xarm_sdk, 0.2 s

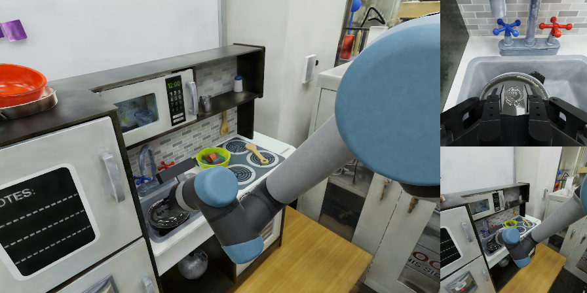R 747 199 36, 77 -1 -64, -1 -100 0, 26. Camera 239 448 523, 65 -57 -50, -68 -73 -4
arm.set_servo_cartesian([746.8, 198.8, 35.5, -179.9, -50.1, -0.6])
arm.set_gripper_position(265)

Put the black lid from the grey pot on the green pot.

arm.set_servo_cartesian([745.9, 197.3, 44.2, -179.9, -50.1, -0.7])
arm.set_gripper_position(4)
